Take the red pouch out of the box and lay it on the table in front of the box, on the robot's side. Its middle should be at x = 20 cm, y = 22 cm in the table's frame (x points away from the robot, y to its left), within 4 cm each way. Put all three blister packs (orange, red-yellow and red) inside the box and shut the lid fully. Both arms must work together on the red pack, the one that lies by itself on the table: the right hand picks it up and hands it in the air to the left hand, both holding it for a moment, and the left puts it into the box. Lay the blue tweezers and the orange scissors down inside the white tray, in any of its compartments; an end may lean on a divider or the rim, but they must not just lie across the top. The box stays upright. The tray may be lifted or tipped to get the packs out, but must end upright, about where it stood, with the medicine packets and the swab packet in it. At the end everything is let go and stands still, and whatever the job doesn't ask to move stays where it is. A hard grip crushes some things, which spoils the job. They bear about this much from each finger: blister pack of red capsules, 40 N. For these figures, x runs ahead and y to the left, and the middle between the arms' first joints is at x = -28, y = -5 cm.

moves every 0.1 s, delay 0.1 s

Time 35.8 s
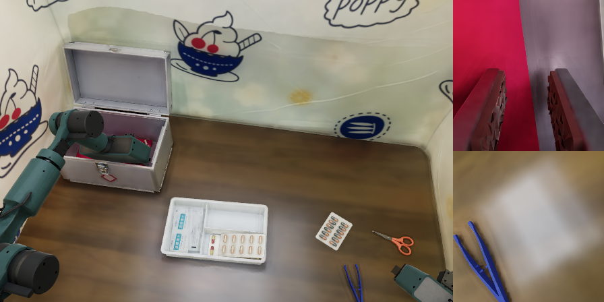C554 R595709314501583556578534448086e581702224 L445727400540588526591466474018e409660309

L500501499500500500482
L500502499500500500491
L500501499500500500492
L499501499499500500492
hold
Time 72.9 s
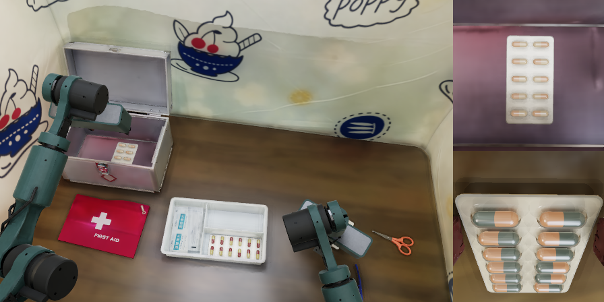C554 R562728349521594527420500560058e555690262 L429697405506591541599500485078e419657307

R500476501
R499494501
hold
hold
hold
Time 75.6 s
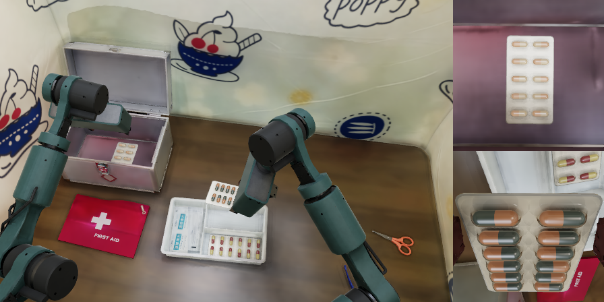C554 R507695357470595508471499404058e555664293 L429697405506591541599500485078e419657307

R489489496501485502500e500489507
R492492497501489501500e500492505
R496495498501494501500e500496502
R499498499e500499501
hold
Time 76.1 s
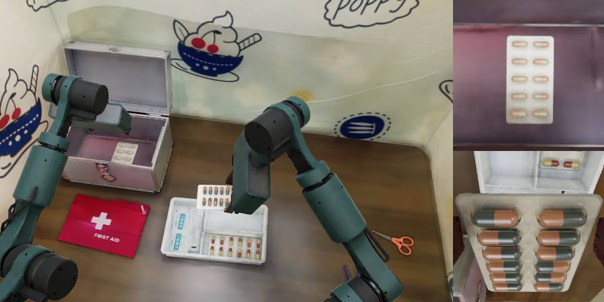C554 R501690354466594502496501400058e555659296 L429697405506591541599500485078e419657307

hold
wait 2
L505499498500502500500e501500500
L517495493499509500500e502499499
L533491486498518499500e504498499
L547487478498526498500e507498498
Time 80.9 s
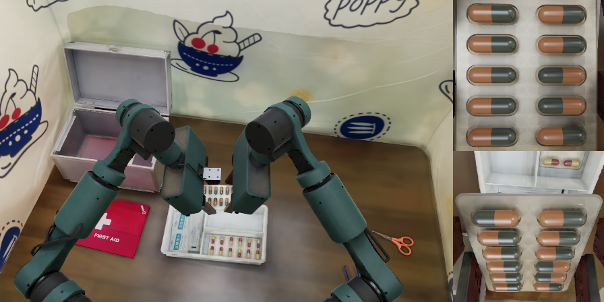C554 R501690354465594502496501400061e555659296 L493692355542591498496500400058e431659298

R500500500500500500508
hold
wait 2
R500492500
R501485500
R506476499
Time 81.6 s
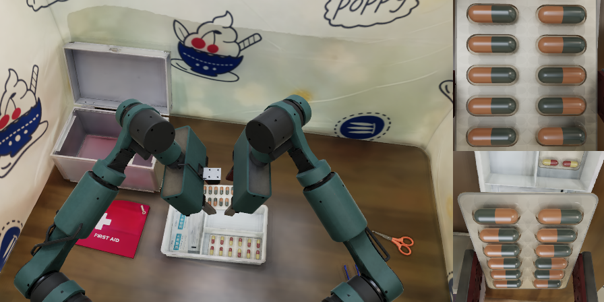C554 R502689354466594502496501400073e555659297 L493692355542591498496500400058e431659298

R510469498
R515467498
R520467497
R513481498
R504495500
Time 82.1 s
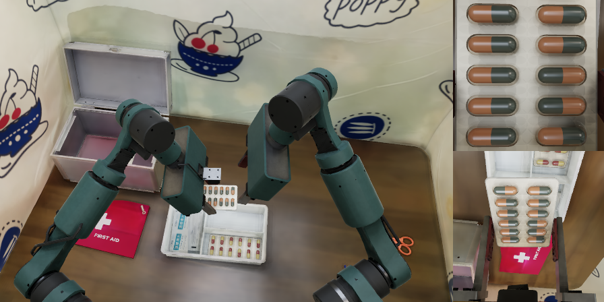C554 R509673353466594502496501400073e557653301 L493692355542591498496500400058e431659298

hold
hold
L497501504500497500500e499501500
L487501517500489501500e497500502
L473502533499478502500e494499504
L459503545499469502500e492499507
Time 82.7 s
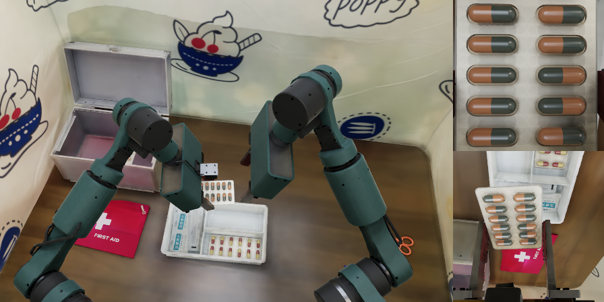C554 R509673353466594502496501400073e557653301 L490692359541591503508499400058e431659299

L448503552499463503500e490498508
L438503555499458502500e488497509
L430501554500456502500e488498509
L426501549501456501500e488497509
L428500542502459500500e489497508
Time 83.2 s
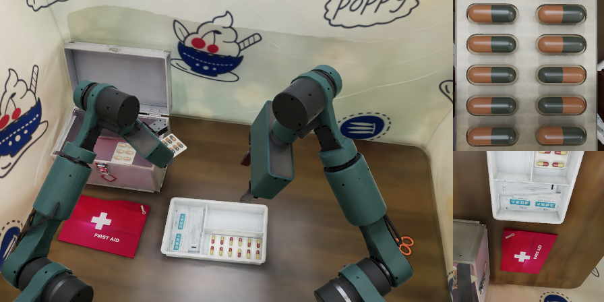C554 R509673353466594502496501400073e557653301 L460694388526593527574499432058e425658303

L434500533502463500500e490497507
L444499524502469500500e491497506
L457499517502478500500e493497505
L474499510501487500500e496498503
L490499503500495500500e499499501
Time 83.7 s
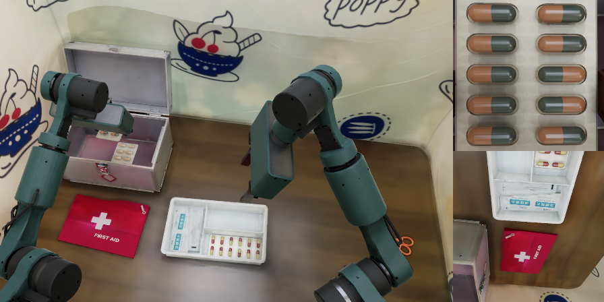C554 R509673353466594502496501400073e557653301 L431694403507591540598500482058e421657306

hold
hold
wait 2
L500509503e499503499
L500532507e497508497
L500558509e494514494
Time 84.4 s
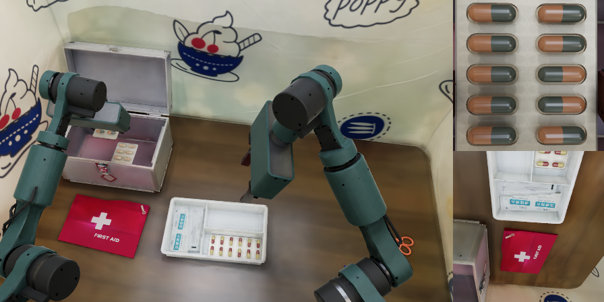C554 R509673353466594502496501400073e557653301 L430697404506591540599500485058e420657306

L500573506e492517493
L500568501e493516493
L500546498e495511495
L500519499e498505497
L500503500
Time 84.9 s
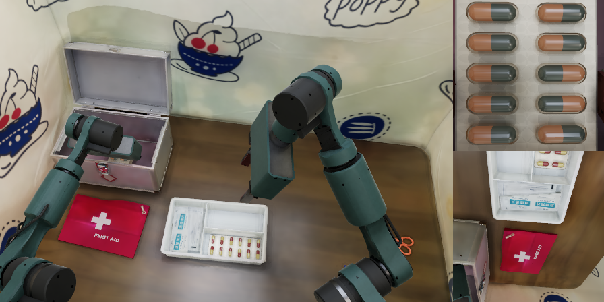C554 R509673353466594502496501400073e557653301 L430726406506592540599500484058e417663304

hold
hold
hold
hold
L500500500500500500514
L500500500500500500513
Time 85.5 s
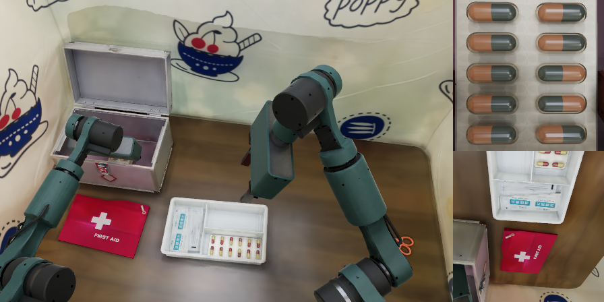C554 R509673353466594502496501400073e557653301 L430726406506592540599500485058e417664304

L500500500500500500506
hold
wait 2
L500493500
L500485500
L501469500
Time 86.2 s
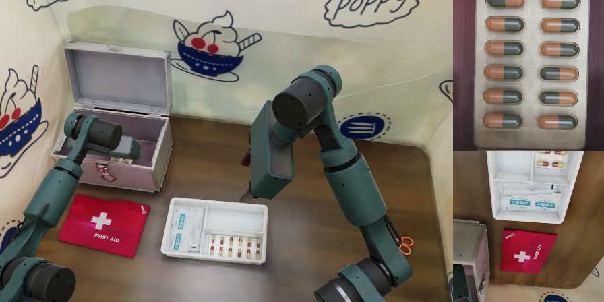C554 R509673353466594502496501400073e557653301 L430725406506592540599500485071e417663304

L500456500
L500451500
L501451498
L501451498
L500451498
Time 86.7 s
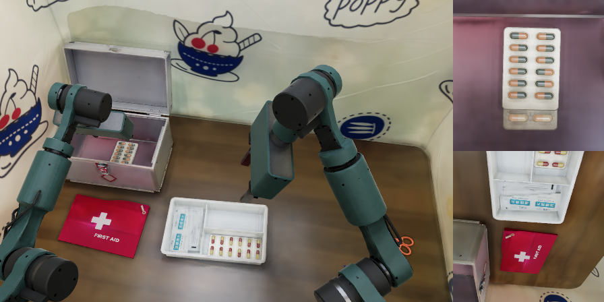C554 R509673353466594502496501400073e557653301 L429701405505592540599500486071e420657307

L500451497
L500451497
L500450496
L499450496
L500471498
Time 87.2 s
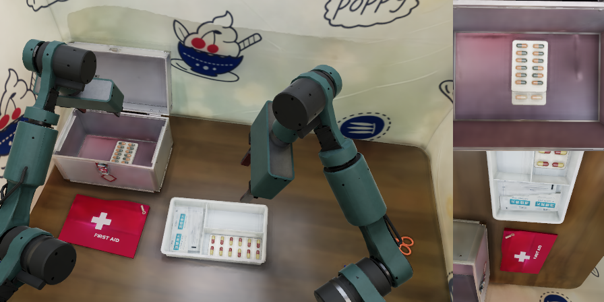C554 R509673353466594502496501400073e557653301 L429676403506592540599500486071e421648311

L500491500
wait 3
R500500500500499500500e500499501
R502502501502496499500e502500501
R504506501504492498500e504502500
R506509501505489497500e507504500
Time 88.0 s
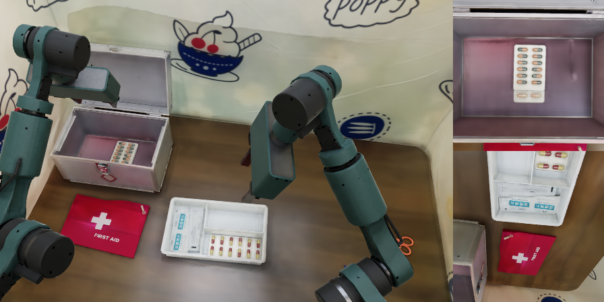C554 R510673353467594502501503400073e558653301 L429670403506591541599500486071e421644312

R507512501506486496500e509505500
R509515501507482495500e510507500
R510518501508480494500e511508499
R511521500508478494500e513510499
R511523498507476493500e514510498
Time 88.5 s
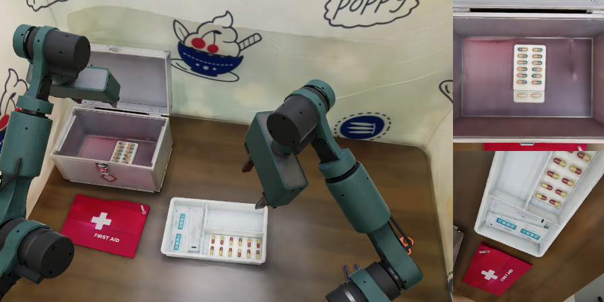C554 R514681353474597505533514407073e563657301 L429670403506591541599500486071e421644312

R511525496506475493500e514510498
R512527494505473492500e514511497
R513529493504472492500e514511497
R512529491504473492500e514511496
R511530490503474492500e514511496
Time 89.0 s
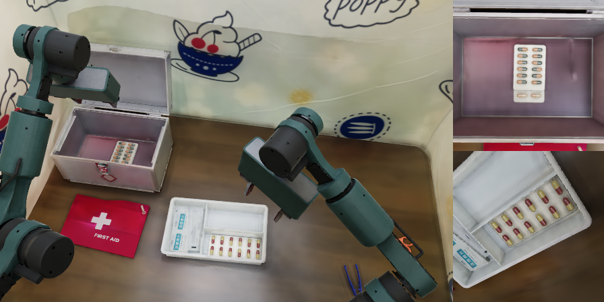C554 R519693351485599505572515432073e569661300 L429670403506591541599500486071e421644312

R511529489501474493500e512510496
R511527488500476494500e511509496
R510525488499479494500e510508496
R509522489499482495500e509506497
R507518491499485496500e508506497
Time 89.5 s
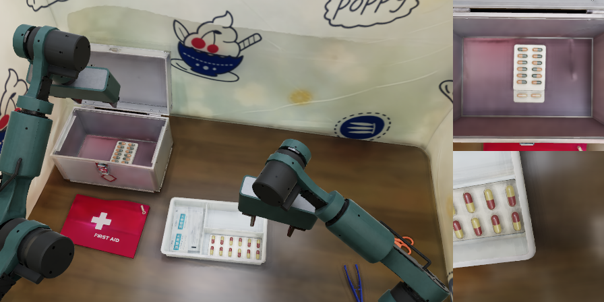C554 R525709344496600502597504476073e576667297 L429670403506591541599500486071e421644312

R506514493499489497500e505504497
R503508496499494499500e503503498
R501503498e501501499
hold
hold
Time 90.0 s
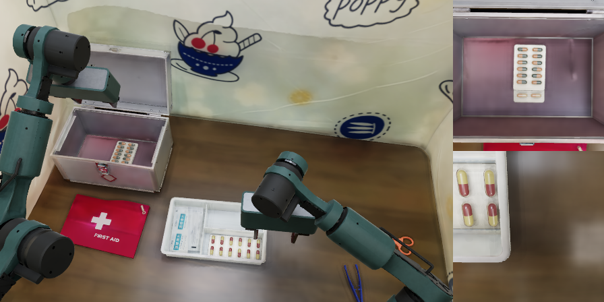C554 R527714342499600500599501489073e578669295 L429670403506591541599500486071e421644312

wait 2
R502515499e502507495
R506544496e507520484
R507551493e508522482
R505527495e504511490
R501505499
hold
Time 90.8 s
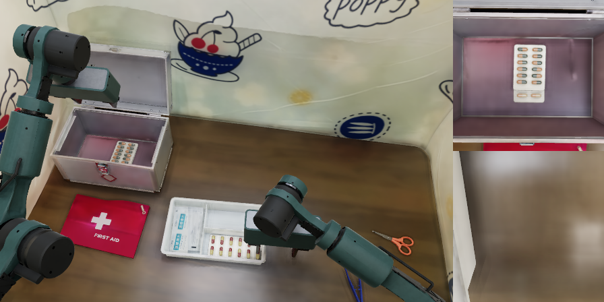C554 R529729340499600500599501489073e580675290 L429670403506591541599500486071e421644312

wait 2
L503502499500503500500e500503499
L512508495500511500500e498509497
L523515490500521500500e496516495
L533521484501529499500e494522492
L541525478502535499500e493525490
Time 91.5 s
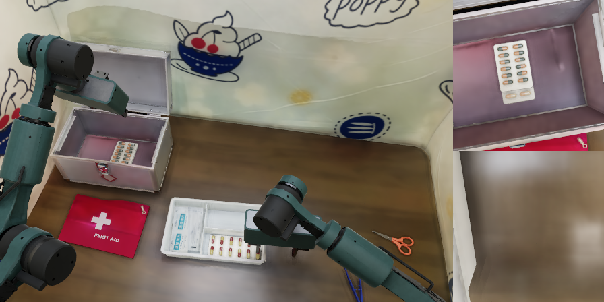C554 R529729340499600500599501489073e580675290 L435674401513591539595501468071e420647311

L546527471502538499500e493526489
L547525467502538498500e493524489
L543522466502534498500e494521489
L534517469502527498500e496517490
L520511480502517499500e498511493
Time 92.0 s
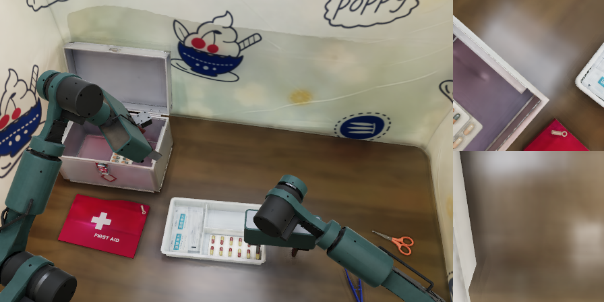C554 R529729340499600500599501489073e580675290 L458685385537589525554502416071e417660306

L507505492501506499500e499505497
L501501498
hold
hold
hold
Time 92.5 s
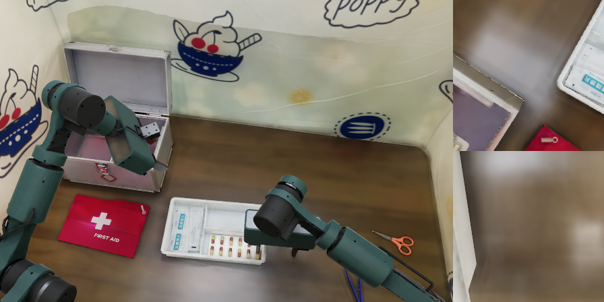C554 R529729340499600500599501489073e580675290 L463688380542588521541503409071e416664303

L511509493500505499500e501505496
L536531471500517494500e501521484
L562550444501529487500e501538469
L575555423501533481500e501545458
L569544420500528481500e501540458
L545527441499517486500e501526469
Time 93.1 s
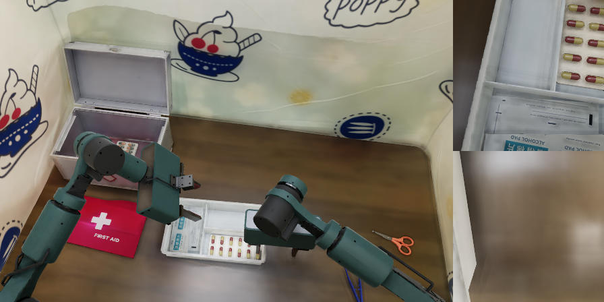C554 R529729340499600500599501489073e580675290 L488707355564577501501500400071e416677292

L517510475499506494500e500511486
L503502495
hold
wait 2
L511508500e505498500
L530525501e514495499
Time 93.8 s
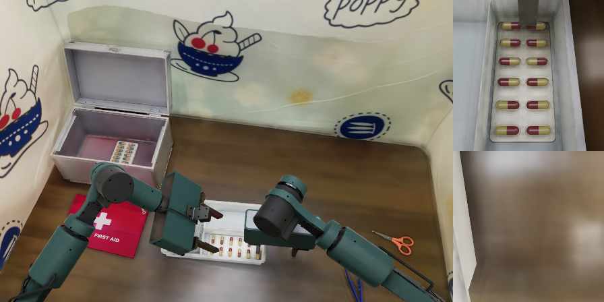C554 R529729340499600500599501489073e580675290 L496712344570571493490500400071e417682285

L532529501e516494499
L517514499e508497500
L504502500
hold
hold
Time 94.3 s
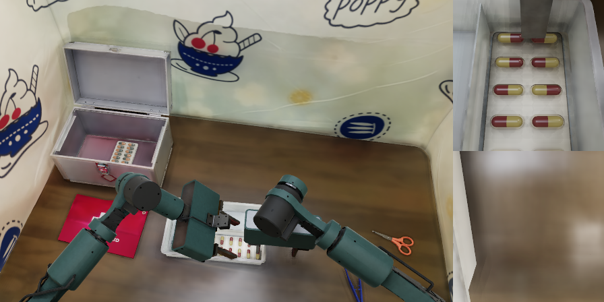C554 R529729340499600500599501489073e580675290 L505720343570571493490500400071e421681284

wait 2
L500502500
L500502500
L500502500
hold
L500502500
L500503500
L500503500
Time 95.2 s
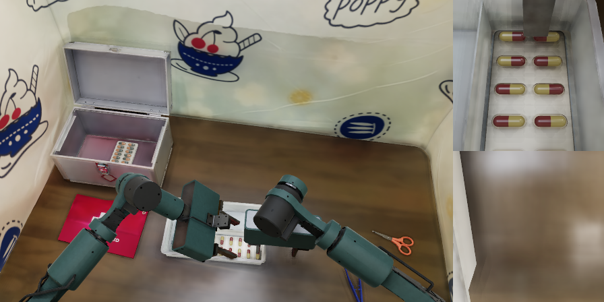C554 R529729340499600500599501489073e580675290 L505721344570571493490500400071e421681284

L500502500
hold
L500502500
L500503500
L500503500
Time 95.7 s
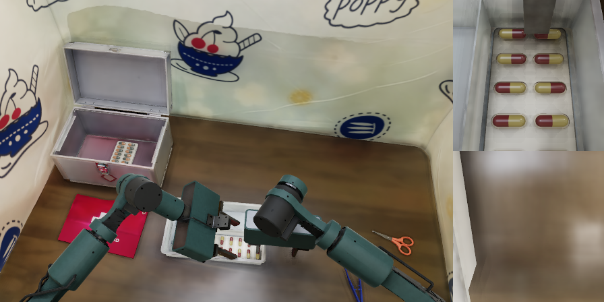C554 R529729340499600500599501489073e580675290 L506721344570571493490500400071e421681284

L500502500
hold
L500500500
hold
hold
hold
L500501500
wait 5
R500501500
R500502500
R500503500
R500503500
R501503500
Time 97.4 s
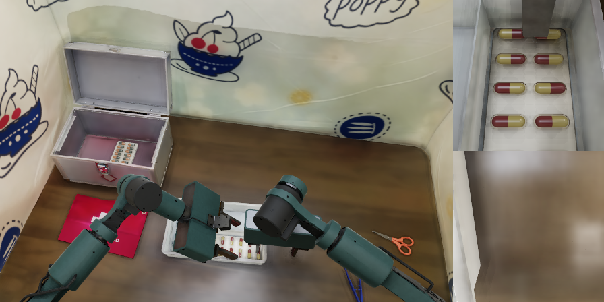C554 R529729340499600500599501489073e580675290 L506722344571570493490500400071e421681284

R500503500
R500503500
R500502500
R500500500
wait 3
R498501500
R496501500
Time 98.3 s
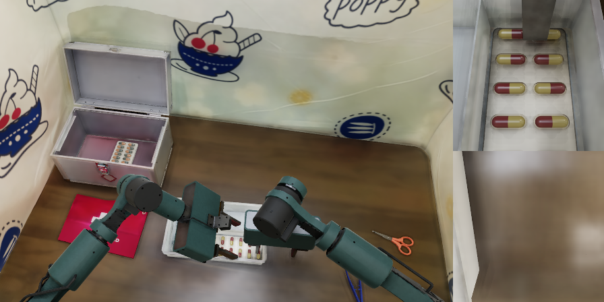C554 R529730340499600500599501489073e580675290 L506722344571570493490500400071e421681284

R496500500
R496500500
R497501500
R497501500
R497500500
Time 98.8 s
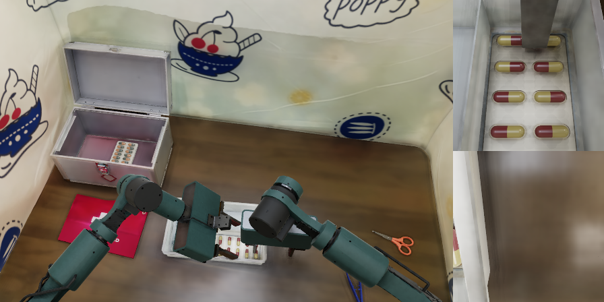C554 R527730340499600500599501490073e578675290 L506722344571570493490500400071e421681284

R497500500
R497501500
R497500500
R497500500
R498501500
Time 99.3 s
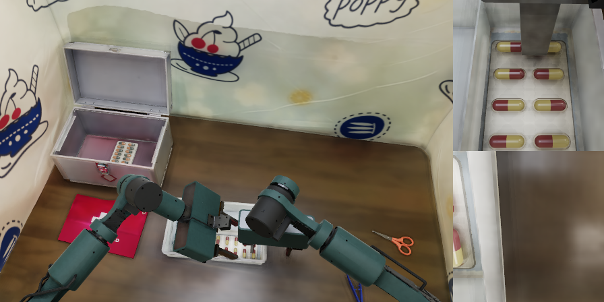C554 R525730340499600500599501490073e577674291 L506722344571570493490500400071e421681284

hold
R499498500
R499495500
R500496500
hold
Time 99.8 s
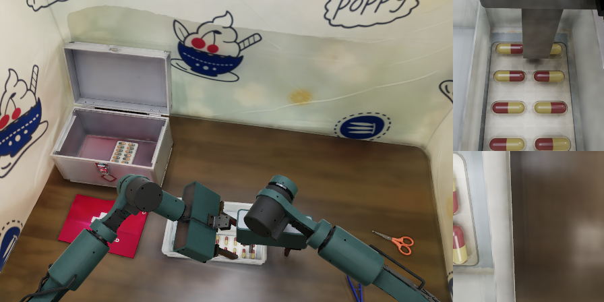C554 R525730340499600500599501490073e577674291 L506722344571570493490500400071e421681284

hold
hold
R505500500e504502499
R515500499e510506496
R518500499e512507495
R510501499e507504497
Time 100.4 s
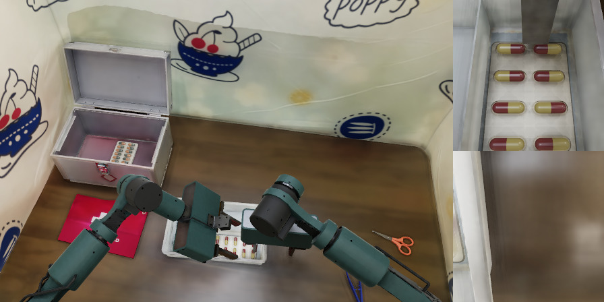C554 R527729340499600500599501490073e578675290 L506722344571570493490500400071e421681284

R503500500
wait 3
R500502500
R500502500
R500502500
R500503500
R500503500
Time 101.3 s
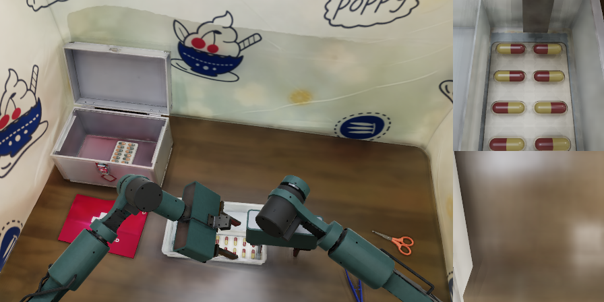C554 R530729340499600500599501489073e580676289 L506722344571570493490500400071e421681284

R500502500
R500502500
R500503500
R500503500
R500502500
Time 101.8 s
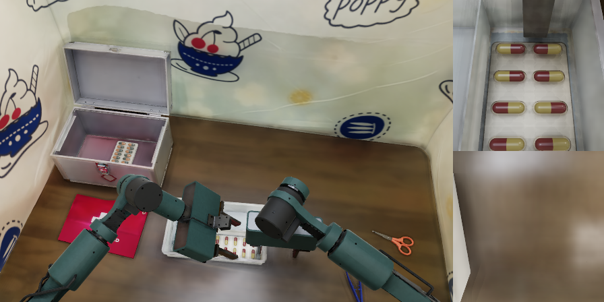C554 R530731340499600500599501489073e580676289 L506722344571570493490500400071e421681284

R500502500
R500503500
R500503500
R501502500
R501502500
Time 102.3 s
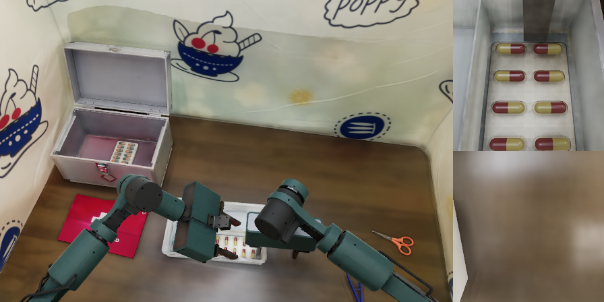C554 R530732340499600500599501489073e580677289 L506722344571570493490500400071e421681284

R500503500
R500500500
R500500500
R500500500
R500499499
R501499499
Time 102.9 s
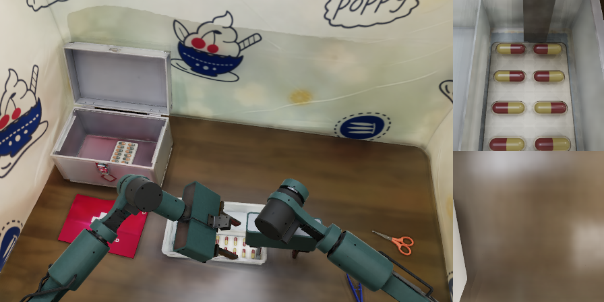C554 R530732340499600500599501490073e580677289 L506722344571570493490500400071e421681284

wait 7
R499501500
R498501500
R496500500
R494500501
R496501501
R497501500
